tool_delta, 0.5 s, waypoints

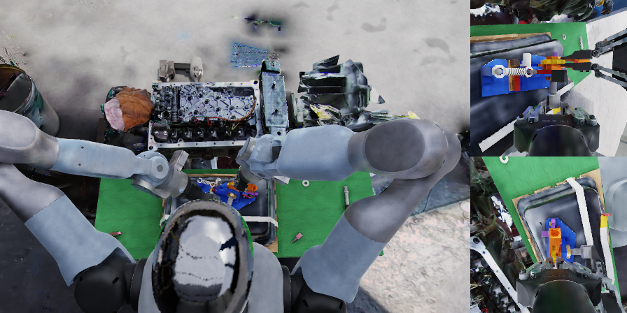R 14 1068 352, -25 96 9, -32 0 -95, 8. L -15 1093 270, 67 71 -22, 67 -71 -22, 30. Camera 1726, 1 92 38, 100 -1 0

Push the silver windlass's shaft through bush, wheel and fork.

R501501500500500500492 L510500500500500500470
